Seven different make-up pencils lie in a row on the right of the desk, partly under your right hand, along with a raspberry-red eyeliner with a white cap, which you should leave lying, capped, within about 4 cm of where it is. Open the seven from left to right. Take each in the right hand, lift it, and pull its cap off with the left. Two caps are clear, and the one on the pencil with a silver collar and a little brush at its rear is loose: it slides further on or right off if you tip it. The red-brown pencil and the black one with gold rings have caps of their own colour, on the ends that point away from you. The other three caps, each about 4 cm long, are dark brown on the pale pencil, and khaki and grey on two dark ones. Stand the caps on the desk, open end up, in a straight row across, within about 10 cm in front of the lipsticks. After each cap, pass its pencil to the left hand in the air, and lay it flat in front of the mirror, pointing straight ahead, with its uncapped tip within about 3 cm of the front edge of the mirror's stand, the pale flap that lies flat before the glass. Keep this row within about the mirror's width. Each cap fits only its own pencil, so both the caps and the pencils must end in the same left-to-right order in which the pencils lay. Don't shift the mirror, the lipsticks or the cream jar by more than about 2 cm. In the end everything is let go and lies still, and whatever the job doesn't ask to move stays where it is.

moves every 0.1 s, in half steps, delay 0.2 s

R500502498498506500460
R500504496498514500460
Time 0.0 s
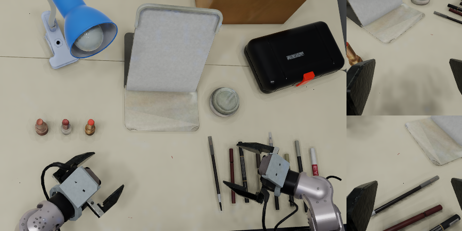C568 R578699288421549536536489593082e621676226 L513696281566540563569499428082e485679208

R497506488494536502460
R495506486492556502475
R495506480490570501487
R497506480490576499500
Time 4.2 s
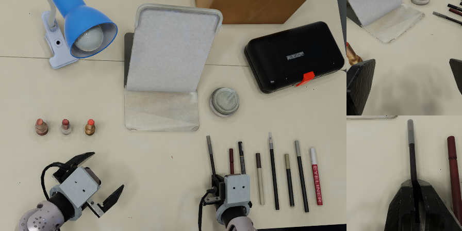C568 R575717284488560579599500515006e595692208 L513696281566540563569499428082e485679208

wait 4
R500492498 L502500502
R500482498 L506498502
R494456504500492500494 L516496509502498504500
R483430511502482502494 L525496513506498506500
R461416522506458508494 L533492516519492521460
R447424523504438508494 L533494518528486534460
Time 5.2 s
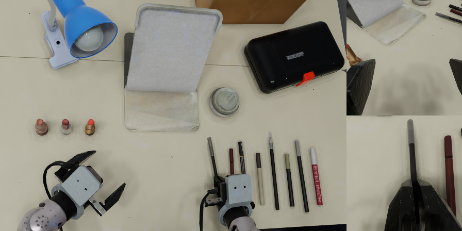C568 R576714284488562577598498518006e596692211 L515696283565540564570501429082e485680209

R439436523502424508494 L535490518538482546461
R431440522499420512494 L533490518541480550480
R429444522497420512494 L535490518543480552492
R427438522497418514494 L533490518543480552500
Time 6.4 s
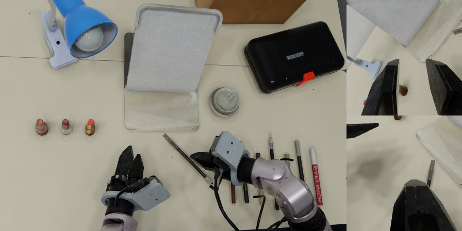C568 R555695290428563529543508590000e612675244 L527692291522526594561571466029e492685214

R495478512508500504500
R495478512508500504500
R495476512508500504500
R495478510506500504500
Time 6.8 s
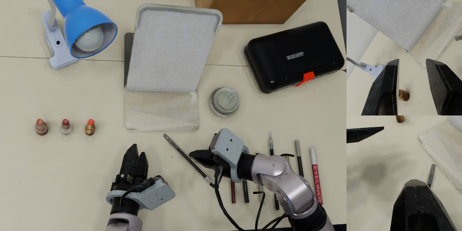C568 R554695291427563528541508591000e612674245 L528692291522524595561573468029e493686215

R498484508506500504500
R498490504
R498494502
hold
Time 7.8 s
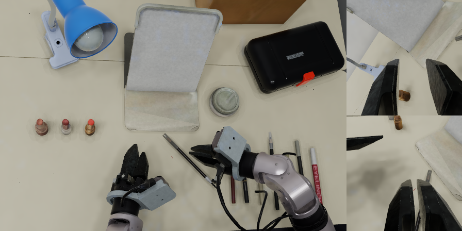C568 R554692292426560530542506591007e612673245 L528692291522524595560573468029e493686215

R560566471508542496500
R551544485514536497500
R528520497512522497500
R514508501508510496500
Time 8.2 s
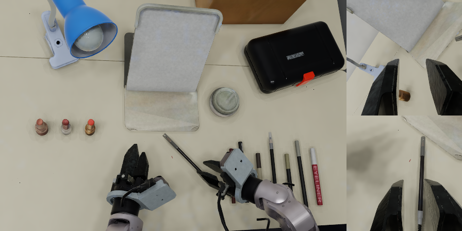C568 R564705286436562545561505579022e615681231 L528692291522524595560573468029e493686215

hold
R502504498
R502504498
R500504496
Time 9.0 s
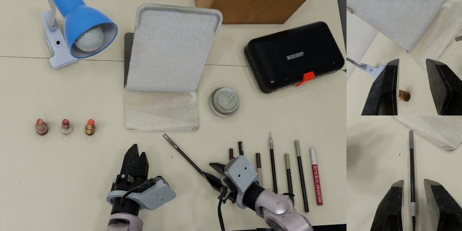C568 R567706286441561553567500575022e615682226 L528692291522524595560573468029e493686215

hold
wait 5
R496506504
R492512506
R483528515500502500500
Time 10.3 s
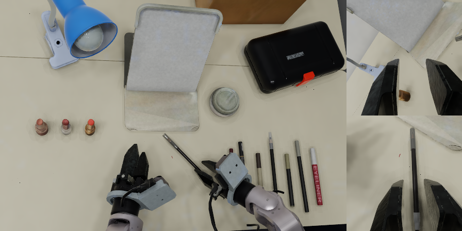C568 R563712289441561553568502574022e612684227 L528692291522524595560573468029e493686215

R498524504
R498512502502500500477
R498506500502500500477
R498506498498500500489
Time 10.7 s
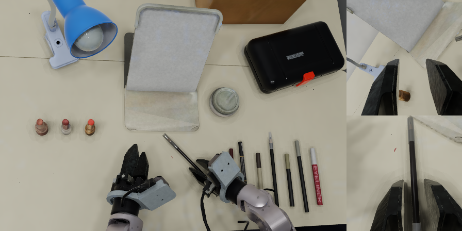C568 R563717290442561554568501573016e610685227 L528692291522524595560573468029e493686215

R500506496498500500494
R500506496498500500494
R500506496498500500494
R500506496
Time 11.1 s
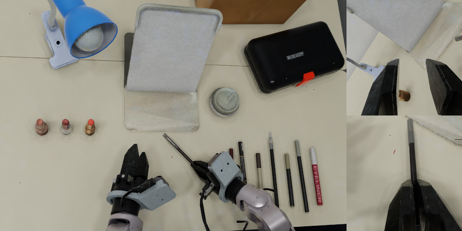C568 R562717291441560555568500573006e610685227 L528692291522524595560573468029e493686215

R500506496
R500504496
R500504496
R500504496
R500504496
R500504498
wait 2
R502492498 L502500500
R502482498 L504500500
R494448500498492500494 L508498502508496508500
R488414507500486502494 L512494507517492519500
R467380518504466508494 L516496507528484534500
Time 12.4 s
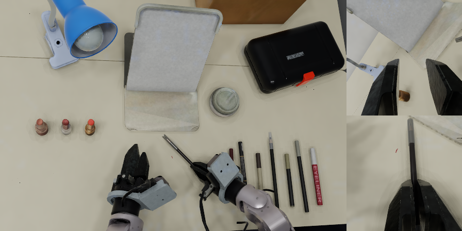C568 R562717289442562553568501573006e610685228 L528691291521523595560574469029e494686215

R449362523503450514494 L516500507534480546500
R451380521501450514494 L516500505539478552500
R459406514497458512494 L514498503541478554500
R476444507500474508494 L512500501541478554500
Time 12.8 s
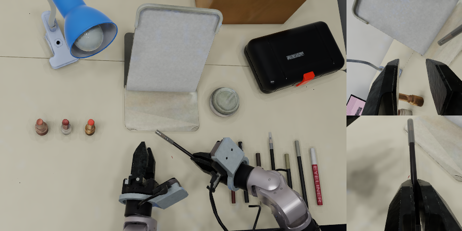C568 R557699292431561538551504586006e612679239 L531690293509509599547588488029e498688219

R488466507504488506494 L508498500541478554500
R494478508506496504494 L502500498534484546500
R493474512508498504494 L502500498524488533500
R493474512510498505494 L502500498513494519500
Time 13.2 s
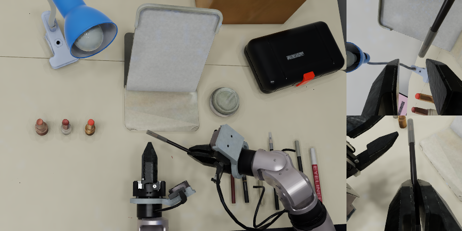C568 R553693292425561525538509592006e611673246 L533689294497485599518597515029e505690221

R495474512510498505494 L504500498506498508500
R495478510508500504494
R498484506506500504494
R500490504
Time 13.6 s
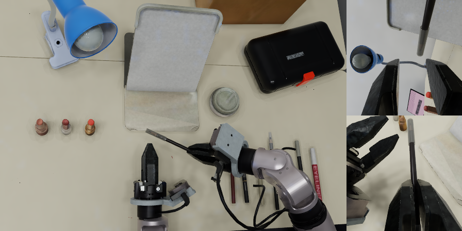C568 R553691293424559526537507593006e611672247 L532689293495477597506597523029e508691222

R498494502
hold
hold
hold
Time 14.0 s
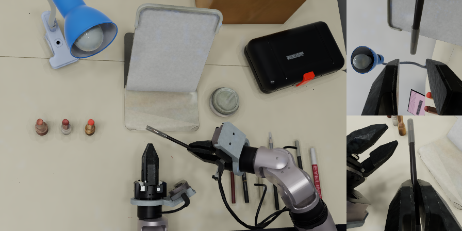C568 R552690293423558527537506593006e611672247 L533689293495477597506597524029e508691222

L504500506
L503500512
L508496530
L514494545
L512498543
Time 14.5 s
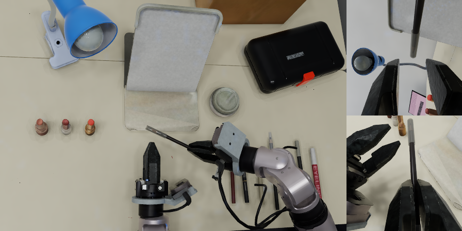C568 R552690293423558527537506593006e611672247 L533688295495476597505597525029e508691223

L506504532
L501506518496498500471
L501504512498500498471
L498504506498500498485
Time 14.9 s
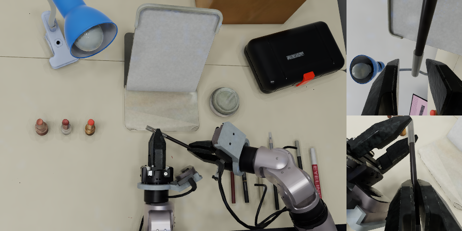C568 R552690293423558527537506593006e611672247 L536687301495475597505597525023e511690228

L498502504498500498493
L498502502498500498493
L498502502498500498493
R502500498 L494502504
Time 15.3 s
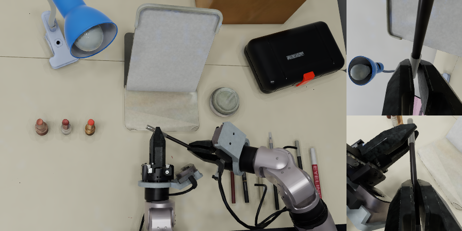C568 R552690294423557527537506593006e611672247 L536687302496475597505597525009e511690229

R504500498 L492502506
R512500495 L481500509
R517500491 L473498513
R520498491 L467496514
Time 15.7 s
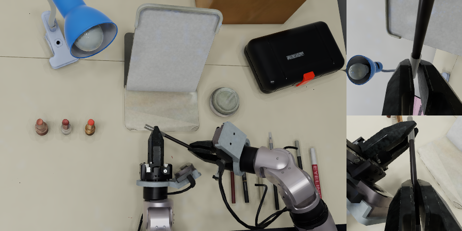C568 R553690293423558527537506593006e611672247 L535688302495476597506597524009e511690229

R520498491 L467496514
R514498495 L477496511
R508498496 L488496507
R502498500 L496496504
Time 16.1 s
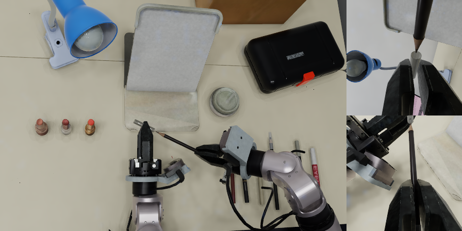C568 R556690292423558527537506593006e614672245 L530688304495477597505597524009e507689229

L498496502
hold
hold
hold
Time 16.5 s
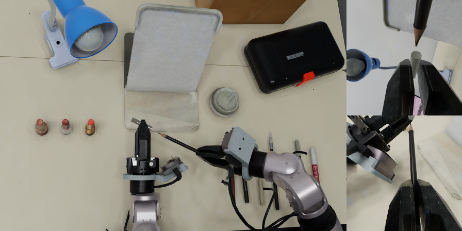C568 R557690291423558527537506593006e614672244 L528687305495477597506597524009e506689229

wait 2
L497500490
L493500480
L483500447498498494493
L478498421499496486493
L480494425496492462493
L487488443495488442493
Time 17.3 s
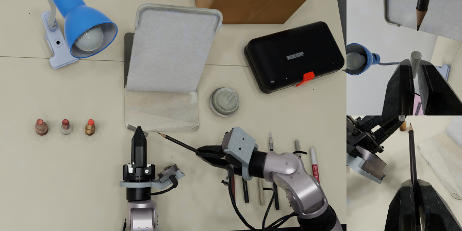C568 R557690291423557527537506593006e614672244 L526688299494478597509597522009e504689225

L489490471492484427493
L489498487488484423493
R500500500494504506494 L456510500486484423493
R500502500489508511494 L428524500484486421493
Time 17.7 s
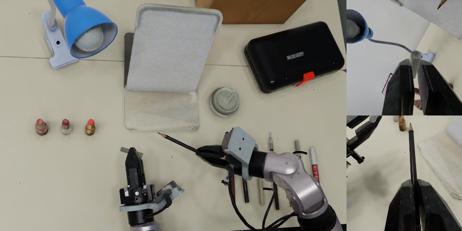C568 R557690291423557527537506593006e614672244 L523688290480487597540590520009e506691214

R498506500479516525494 L394532502486486421493
R494508500472522537494 L376534503488484419493
R494506500468526542494 L364534505488484419493
R496504502466528544494 L360534503488484417493
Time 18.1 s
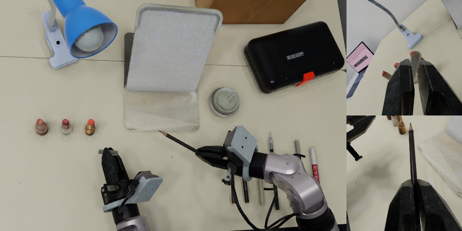C568 R557690291420554527540514591006e614674243 L512691290470506595571568518009e508692210

R496504502466528544494 L362536503488484419493
R494504500466526544494 L360538501486484419493
R496504500466526544494 L388544496485486437493
R496506498466526544494 L420542492489490451493
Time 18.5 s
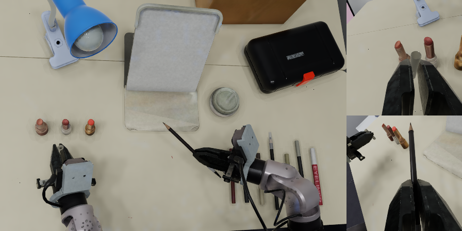C568 R556692291413538532547543577006e609681238 L489697292469527591593529522009e505691209

R492506496466524544494 L462548494493494474493
R492506496466524544494 L484550497497498488493
R492506498466524544494 L498546500
R490506495466524546494 L500542500
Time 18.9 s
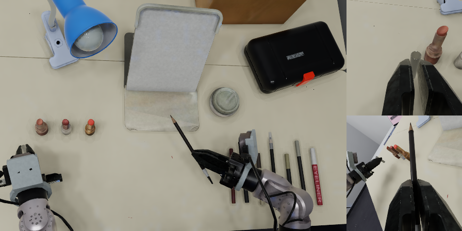C568 R555693292412520544543572554006e602688231 L473704292474542587596501528009e501690214

R490506495468522546494 L502532500
R490506495468522544494 L502526498
R488504493474518537494 L502520498
R488502493478514531494 L502516496
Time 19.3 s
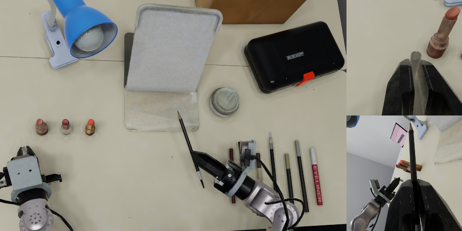C568 R555695292417508555530589533006e595691226 L472709293474542587596500529009e502690214

R488500493489506519494 L502512496
R486496493495498512494 L502508496
R486496493500496504494 L502508496498502500514
R484494491500494504494 L502508496498502500510
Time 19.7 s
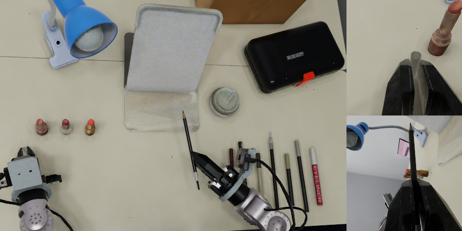C568 R555696292423501564516597517006e588693223 L472711293474542587596500529009e502690213

R482494491500494502494 L502508496498502500507
R482494491502494502494 L502504498
R486494493502494502494
R490494493
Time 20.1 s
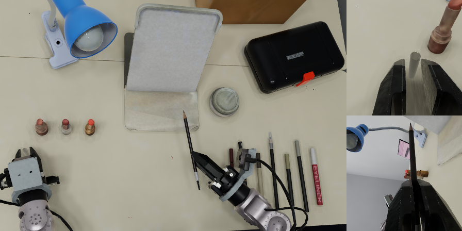C568 R555696293424501565515598516006e588693222 L473712292475542587596500528018e502690213

R494498496
R496498498
hold
hold
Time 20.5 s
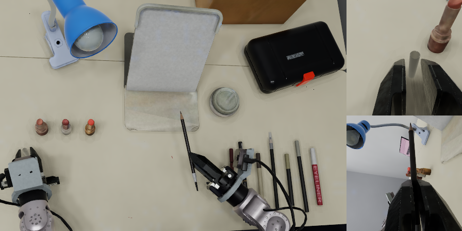C568 R554695292422500563514598517006e588693222 L473712292475542587596500528018e502690213

hold
L503496490
L505490482
L524470463500500494500
L543454450503500490500
L580448470505504476500
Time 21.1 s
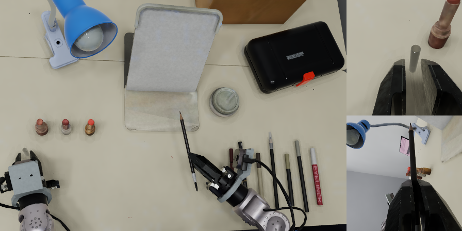C568 R554695292422500563514598517006e588693222 L473711290475543587596501527018e503690211

L604450497506508464500
L623460519506510454500
L629468525505512452500
Re500500500 L585482517502510470500e535506526
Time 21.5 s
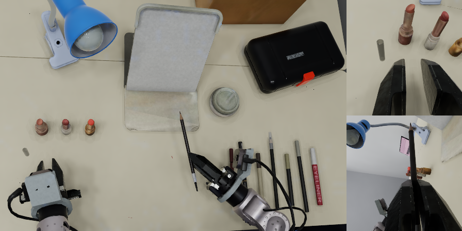C568 R554695292422500563514598517006e588693222 L487703286484544588596485525018e508692208

Re500500500 L544494506499506488500e508500508
Re500500500 L514500499e490500493
Re500500500 L512498501e490500493
L555486515505506480500
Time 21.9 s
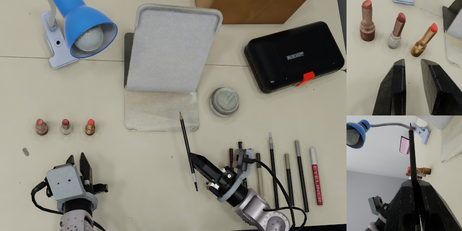C568 R554695292422500563514598517006e588693222 L499701288493545589593470522018e514693213

Re500500500 L555488515505506478500e521502513
Re500500500 L540494508501506486500e510500507
Re500500500 L510498501e488500497
Re500500500 L508500500e486500495
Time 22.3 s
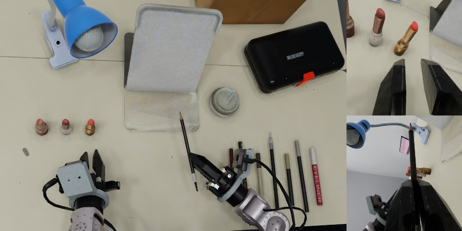C568 R554695292422500563514598517006e588693222 L505699290499544590591462519018e515693214

Re500500500 L508500500e486500493
L553490513503506480500
Re500500500 L549490513503504482506e517500511
Re500500500 L536494508501504488506e506500504
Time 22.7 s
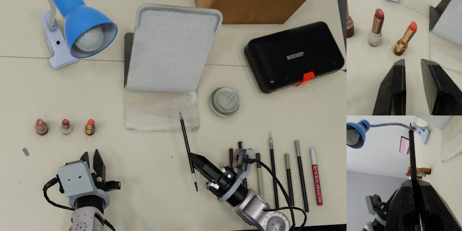C568 R554695292422500563514598517006e588693222 L506699290499544590591463519018e513693213

Re500500500 L506500500e484500497
Re500500500 L504500500e482500495
Re500500500 Le482498493
L550490511501504482500
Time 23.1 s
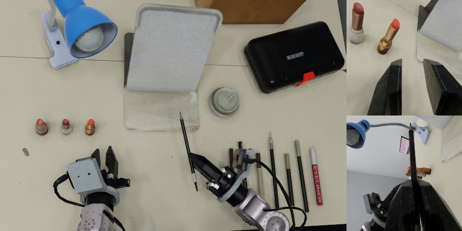C568 R554695292422500563514598517006e588693222 L511697292504543590588456517023e515693215

Re500500500 L550492511501504482500e516500509
Re500500500 L534494508501504488500e502500504
Re500500500 L504498502e480500495
Re500500500 Le480500495
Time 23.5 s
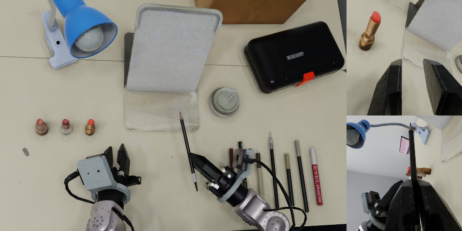C568 R554695292422500563514598517006e588693222 L517696293509542590585449515023e516693215

L550490511501504482500
Re500500500 L548490511501504482500e512500507
Re500500500 L534494508501504488500e500500504
Re500500500 Le478500497
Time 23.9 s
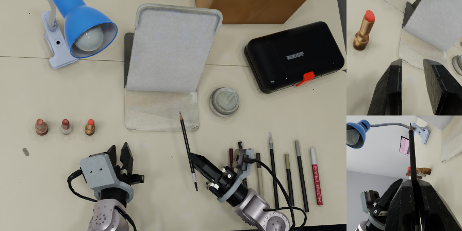C568 R554695292422500563514598517006e588693222 L521695294512541591582445514023e515693216

Re500500500 Le478500495
L546490510501504482500
Re500500500 L548490511501504482500e512500509
Re500500500 L532492508501502488500e500500506
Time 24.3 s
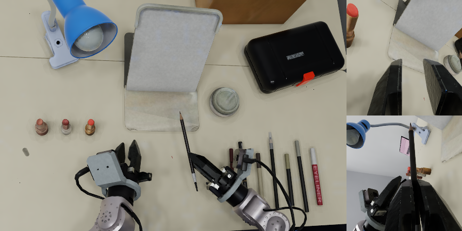C568 R554695292422500563514598517006e588693222 L524695295515540591580442512023e514693216

Re500500500 L504500500e478500499
L550488511501504482500
Re500500500 L548490511501504482500e511500511
Re500500500 L534494508501504488500e500500508
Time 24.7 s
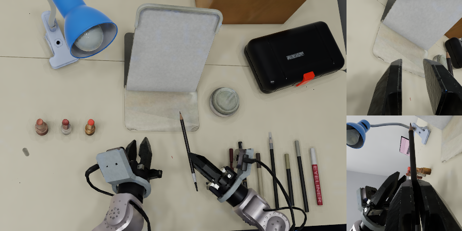C568 R554695292422500563514598517006e588693222 L529693296518538591577437511023e515693217

Re500500500 Le476500501
L542492510501504486500
Re500500500 L540490510501504486500e507498510
Re500500500 L524494505501502490500e496498508
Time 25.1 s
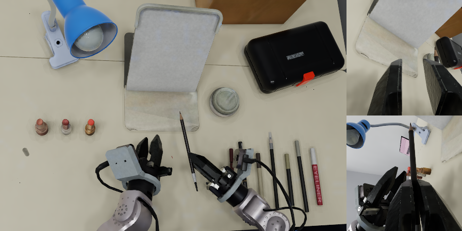C568 R554695292422500563514598517006e588693222 L535692298523535591572431509023e516692218

L538494510501502486500
L540492508501502486500
L526496507498502492500
hold
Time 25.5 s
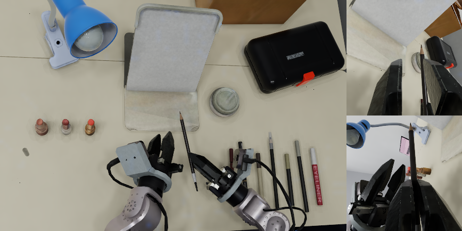C568 R554695292422500563514598517006e588693222 L543690299528532590565424507023e517692220

L498502502
L498504500
hold
hold
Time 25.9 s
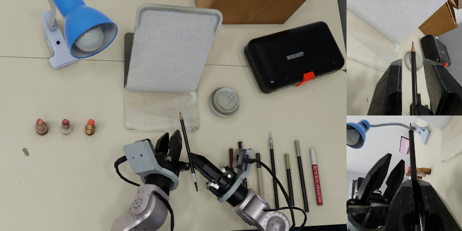C568 R554695292422500563514598517006e588693222 L545690300529531590563423506023e519692221

hold
hold
hold
hold
